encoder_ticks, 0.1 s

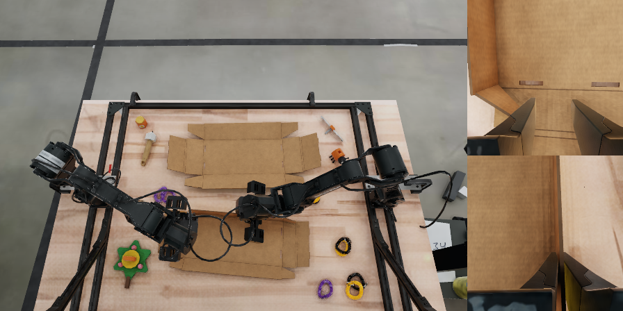R joints 10 115 61 -2 7 12, -57 -7 25, 3 59 -81, 100 -7 -1, 3. L joints -27 97 53 -38 -12 -21, -106 182 43, 13 -21 -97, -98 8 -15, 27. Camera -301 6 1047, 41 1 -91, 0 -100 -1
2164,3358,2746,2025,2133,2183,3,1743,3153,2648,1611,1910,1807,27

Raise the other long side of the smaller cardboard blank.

2167,3361,2748,2019,2137,2184,0,1693,3176,2680,1590,1869,1764,35
